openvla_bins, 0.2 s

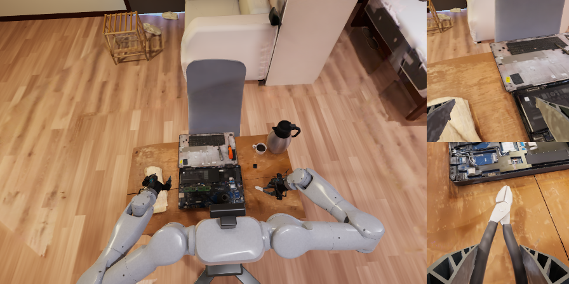R 304 266 1231, -49 37 79, 14 -86 49, 40. L -272 187 1191, 16 -42 89, 98 14 -10, 83. Camera 1285, -2 -50 -87

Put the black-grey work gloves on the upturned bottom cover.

94 101 139 129 142 152 0 128 128 128 128 128 128 255
